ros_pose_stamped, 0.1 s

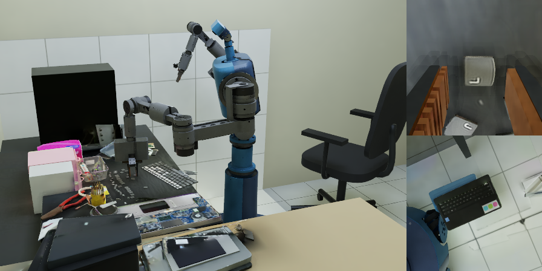R 324 -486 259, 36 7 -93, -6 -99 -9, 68. L 487 273 29, -1 -1 -100, 99 15 -1, 23. Base. Camera 209 1979 819, -1 -94 -34, -100 1 0
right_pose: {position: {x: 0.3244, y: -0.4865, z: 0.2588}, orientation: {x: -0.981, y: 0.038, z: -0.184, w: 0.041}}
right_gripper: {position: 0.0680}
left_pose: {position: {x: 0.4875, y: 0.2730, z: 0.0285}, orientation: {x: -0.653, y: -0.757, z: 0.005, w: 0.001}}
left_gripper: {position: 0.0231}
base: {forward: 0.0000, left: 0.0000, turn_left: 0.000}

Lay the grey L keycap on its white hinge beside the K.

right_pose: {position: {x: 0.3244, y: -0.4864, z: 0.2589}, orientation: {x: -0.981, y: 0.038, z: -0.185, w: 0.041}}
left_pose: {position: {x: 0.4863, y: 0.2731, z: 0.0192}, orientation: {x: -0.652, y: -0.758, z: 0.006, w: 0.002}}
left_gripper: {position: 0.0216}
base: {forward: -0.0001, left: 0.0000, turn_left: 0.000}
